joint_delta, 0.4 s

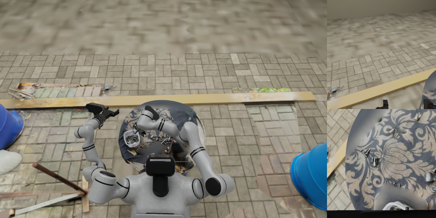R joints 104 111 -115 -49 -117 -84 292, 375 143 111, 24 20 -95, -65 -70 -31, 13. L joints -27 -107 49 92 137 80 -152, 521 326 137, 77 -21 -60, -28 -96 -3, 66. Camera -156 -1 1227, 53 -1 -85, 0 -100 1

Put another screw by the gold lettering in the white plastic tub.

R566603462615469624355487
